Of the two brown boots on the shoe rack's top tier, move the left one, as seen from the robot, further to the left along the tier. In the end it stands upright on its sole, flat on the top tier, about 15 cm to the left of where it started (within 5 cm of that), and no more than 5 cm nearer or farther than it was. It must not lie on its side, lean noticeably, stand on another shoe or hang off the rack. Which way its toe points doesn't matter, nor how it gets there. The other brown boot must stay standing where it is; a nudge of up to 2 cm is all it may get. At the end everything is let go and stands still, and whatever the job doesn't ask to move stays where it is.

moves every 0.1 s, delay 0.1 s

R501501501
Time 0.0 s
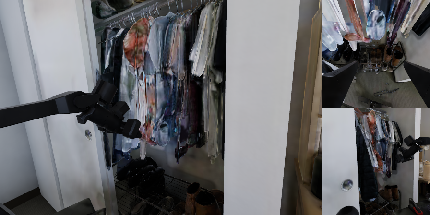C510 R473556398546564561580499440086

R505503505
R510507510500501499500
R515510515501502499500
R520515519502503499500
R523519523502503498500
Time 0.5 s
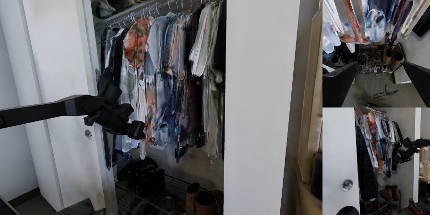C510 R480561405548563561579499439086

R526523525502504498500
R528527526502504498500
R529531526502505498500
R530536525502505497500
R530540524502505497500
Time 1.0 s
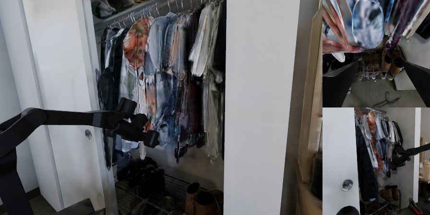C510 R492575417555559559574497433086

R529543522503505497500
R527546519503505497500
R525548515503506497500
R522549512503506497500
R519550508503506497500
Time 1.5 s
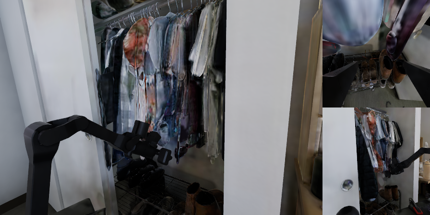C510 R505599426563553556568496427086

R516549504503505497500
R513548500503505498500
R510546497503505498500
R508543493503505498500
R505540491503505497500
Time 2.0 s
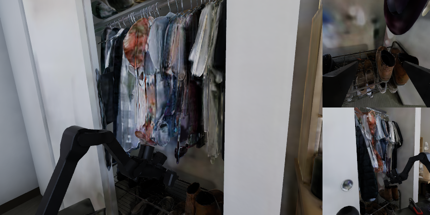C510 R511623425570548553561497421086

R502536490503504498500
R502532489503504498500
R500528490502504498500
R499523490502503499500
R499517491502502499500
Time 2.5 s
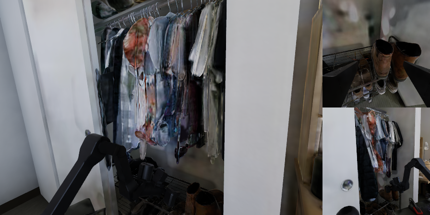C510 R512638420576543549556498417086

R499512493
R499507496501501499500
R500503498
R500502499
hold
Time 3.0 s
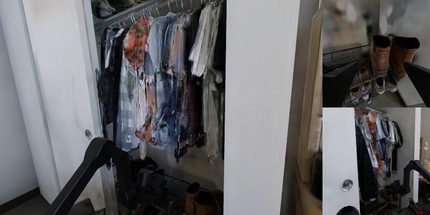C510 R511641418577541549555499416086

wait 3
R505502503
R510504505
R513505506
R512506507
R512506507
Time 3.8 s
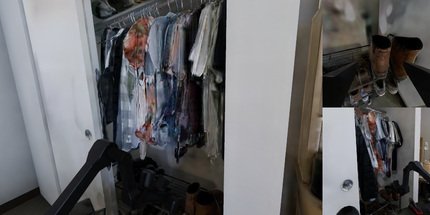C510 R516643421577541549554499416086

R513505507499500501500
R512505506
R512504506
R511505507
R512506507
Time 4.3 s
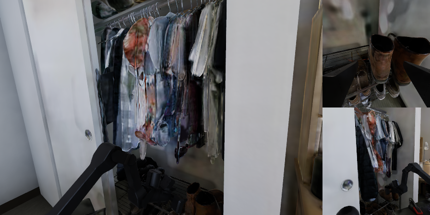C510 R522646424577542549554499416086

R512506507
R511507507
R511505507
R510505506
R508503504
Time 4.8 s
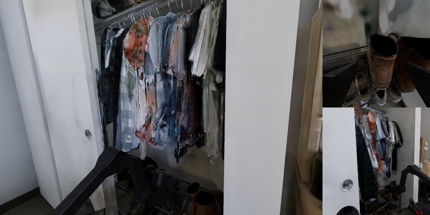C510 R527649427576542549554499416086

R507503503
R506503505
R507504504
R506503504
R506503504
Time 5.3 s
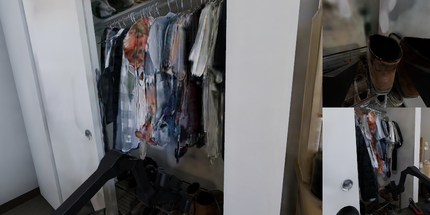C510 R530651429576542549554499416086

R505503504
R505502503
R504502502
R504502502
R504502502
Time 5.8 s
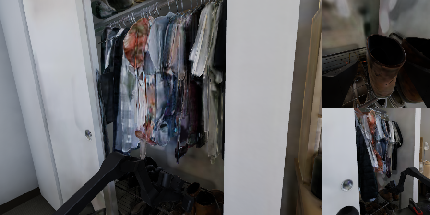C510 R532652431576542549554499416086

R504502502
R504501502
R504502502
R504501502
R503501503
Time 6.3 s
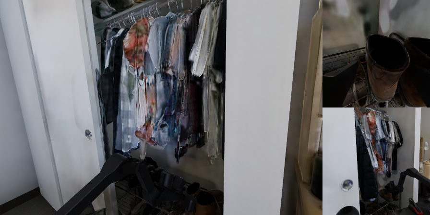C510 R534653432576543549554499416086

R504501503
R504501503
R504502501
R502501501500500500460
R500500501500500500460
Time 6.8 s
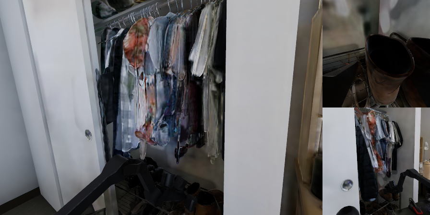C510 R536654433577543548554499416072

R499499501500500500460
R499499501500499500460
R500500500500500500460
R499501500500500500460
hold
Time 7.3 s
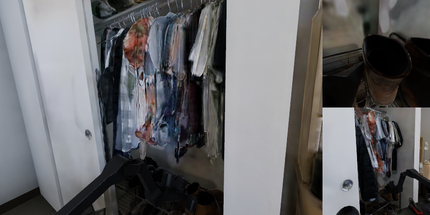C510 R536654433577542548554499416062

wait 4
R496496502
R493491505500499500490
R486486510500498500490
R481483514500497500490
R476479518501496500490
R475475520501496499490
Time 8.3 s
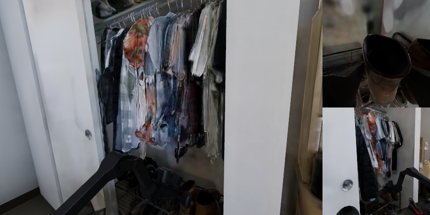C510 R526649438573545551559498419061

R481482516501497499490
R487490512
R490495508502499499490
R490496509502498499490
R489496510
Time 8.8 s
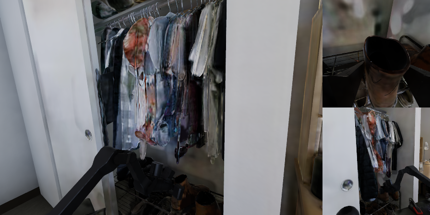C510 R519647442572544554561497421061

R489496511501498500490
R489497510
R490495510501499499490
R490499509501499499490
R491501508501498500490
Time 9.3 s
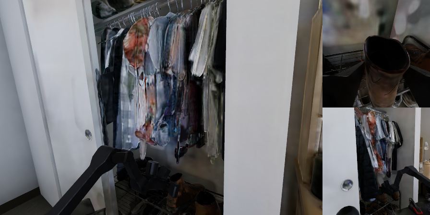C510 R513647447570544556563497423060

R493502508
R493502508
R494501507502499499490
R494500506
R495500506
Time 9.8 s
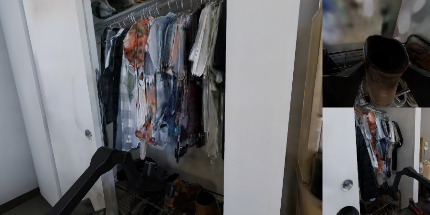C510 R509650449570543557564497424059

R495501506501499500490
R495500506
R496499505
R497499505501499500490
R497499505
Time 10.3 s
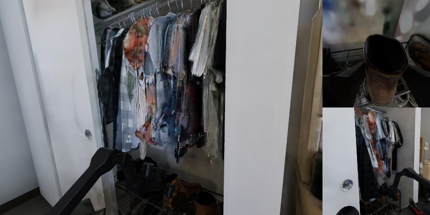C510 R507651451569544558565497424059

R497499504
R497500504
R500500504
R499501503
R500501503501499500490
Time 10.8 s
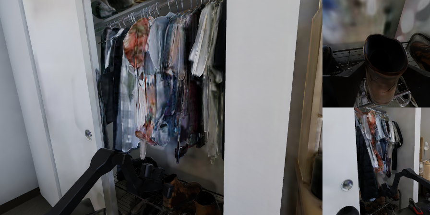C510 R506652451569543558565497424059

R499502502
R499502503
R500502502
R499502503
R499501503
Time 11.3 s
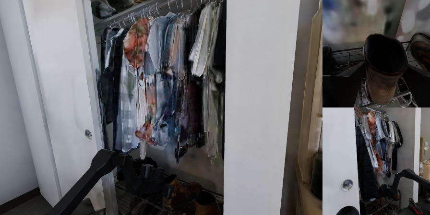C510 R506653452569543559566498425058

hold
hold
hold
hold
R500500501500499500528
R499500500500499500528
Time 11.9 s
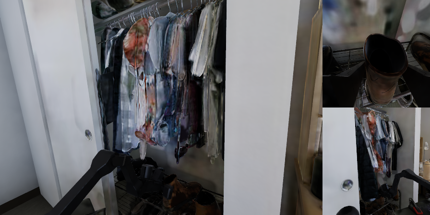C510 R506654453568543560566498425069

R500500500500500500527
R501500499500501500506
R502500499
R502500498
hold
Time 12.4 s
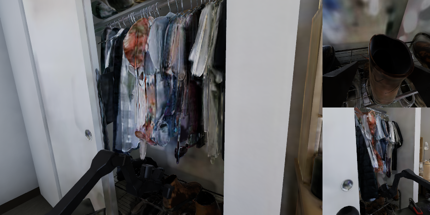C510 R506654453568543560567499426086

hold
R494495495
R488490490
R482484483
R478479480
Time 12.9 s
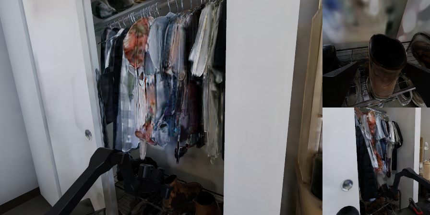C510 R501650449567543560567498426086

R473476475500499499500
R470473473500498499500
R474476476500497500500
R479481480
R489489490
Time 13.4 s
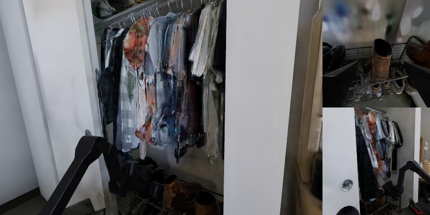C510 R489638438566543562569498428086

R496496497
hold
hold
hold
hold
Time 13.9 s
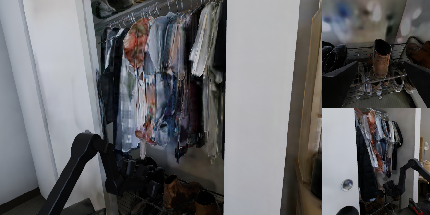C510 R488637437566542563570498428086

hold
hold
hold
hold
hold
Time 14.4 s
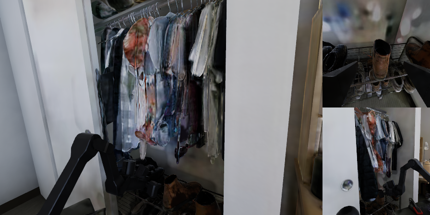C510 R488637437566542562570498428086

hold
hold
hold
hold
hold
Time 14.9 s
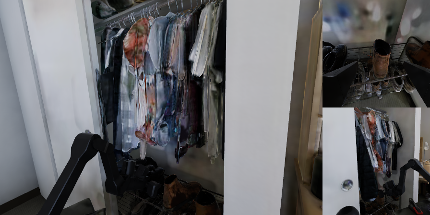C510 R488637437566542562570498428086

done
